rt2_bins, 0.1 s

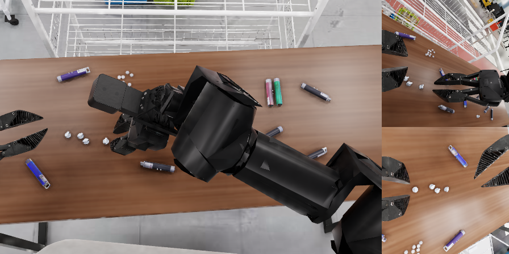R 418 83 93, 12 52 -85, 97 -23 0, 20. L 428 219 147, 48 -72 -50, -87 -30 -39, 18. Camera 145 -10 901, 34 -6 -94, -6 -100 5

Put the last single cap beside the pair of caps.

0 125 118 129 128 129 126 183 128 128 128 128 128 128 206
